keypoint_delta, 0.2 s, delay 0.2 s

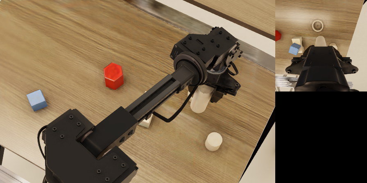R 117 716 323, -1 100 -1, 92 1 -40, 30. Camera 848, 0 91 41, 100 0 0

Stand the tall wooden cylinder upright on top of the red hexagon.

R395477544531500480480499518
